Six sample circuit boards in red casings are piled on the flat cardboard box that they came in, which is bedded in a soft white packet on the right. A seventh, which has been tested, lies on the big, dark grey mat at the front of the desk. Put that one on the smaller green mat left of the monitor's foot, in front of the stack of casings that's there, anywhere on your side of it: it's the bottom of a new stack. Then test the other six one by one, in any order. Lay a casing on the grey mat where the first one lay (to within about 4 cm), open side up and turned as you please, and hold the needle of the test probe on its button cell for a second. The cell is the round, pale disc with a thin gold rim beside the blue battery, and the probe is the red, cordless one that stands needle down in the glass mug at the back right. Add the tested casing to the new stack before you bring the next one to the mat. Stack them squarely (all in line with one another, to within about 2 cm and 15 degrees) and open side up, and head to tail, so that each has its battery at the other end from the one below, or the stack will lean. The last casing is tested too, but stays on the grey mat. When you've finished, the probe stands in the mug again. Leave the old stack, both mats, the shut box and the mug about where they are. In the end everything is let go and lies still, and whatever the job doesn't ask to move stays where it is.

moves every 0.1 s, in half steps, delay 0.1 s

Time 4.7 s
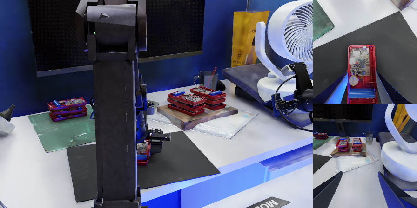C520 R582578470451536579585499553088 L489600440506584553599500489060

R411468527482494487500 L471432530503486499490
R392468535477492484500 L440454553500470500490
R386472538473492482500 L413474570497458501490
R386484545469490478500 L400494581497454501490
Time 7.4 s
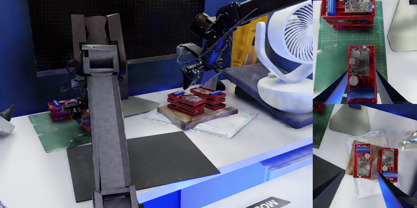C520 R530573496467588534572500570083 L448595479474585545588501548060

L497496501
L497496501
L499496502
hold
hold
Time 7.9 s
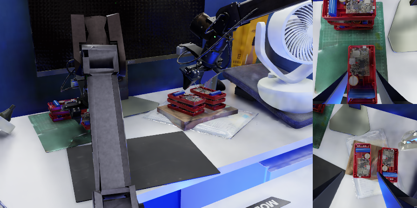C520 R530573496467588534572500570083 L448595479474585545587501549060

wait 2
R492516509
R486530517
R478546526 L484510500501500498490
R476550530501500503500 L469524498
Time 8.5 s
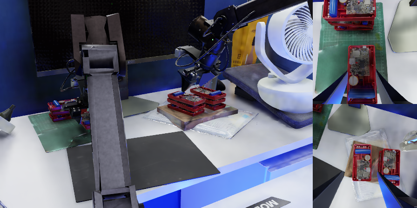C520 R528578498467588534572500570083 L447595479474585545587501549060

R478542526 L466532499500502496490
R482534520 L478538499
R485526514 L496534502
R489522512 L502530504
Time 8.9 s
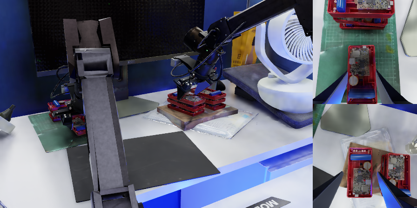C520 R525585502466588534572501569083 L441600478474586545586500551060

R492512509 L505520503
R495506504 L507510504
R496502502499500502463 L507508504501504498521
R496502502499500502463 L506508501501502498521
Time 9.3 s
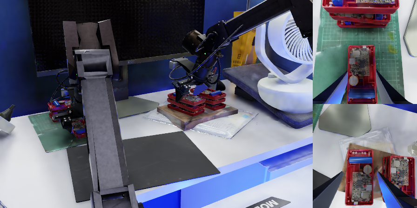C520 R524586503466588534572501570070 L441602478474585545586499550064

R497502501500500500477 L506508501501502498515
R500504500500502500488 L507510500
R502504501500502500488 L507508500
R501504503500502500488 L507506500
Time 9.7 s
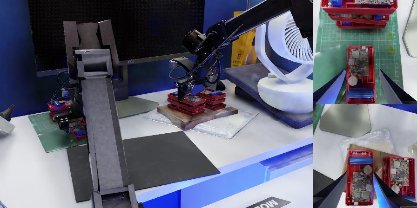C520 R524586503465587534572501570060 L442602478474585546587499550079

R501504503 L507508500
R500504500 L505508499
R500504500 L505506499
R500484500 L511488488
R500462500 L516468477
R484458475 L517446466
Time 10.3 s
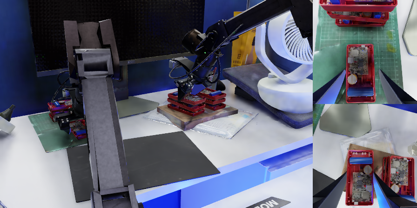C520 R524584503466588533572501570060 L442600476475586545587499550079

R471464451503506499490 L513434461
R448484414501508498490 L507450460
R437500397500510500490 L499466462
R437512392502512501490 L495480469
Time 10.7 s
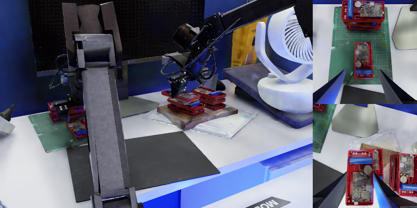C520 R515581489467588534573501569060 L443589470474585547586499550079

R440520396502514501490 L496486475
R440528401503516499490 L502494485
R440536401503516499490 L507500492
R441540399503516499490 L506504497
